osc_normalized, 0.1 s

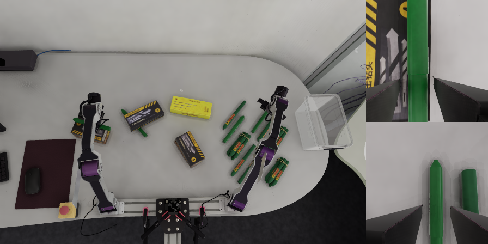R 491 -537 69, 22 -20 -95, -65 -76 1, 33. L 404 391 104, 7 27 -96, 96 -27 -1, 38. Camera -7 14 1301, 33 -6 -94, -2 -100 5

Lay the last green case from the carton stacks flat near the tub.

[-0.008, 0.066, 0.054, 0.001, -0.006, 0.004, -0.08, -0.001, 0.001, -0.008, -0.004, -0.002, 0.006, 1.00]
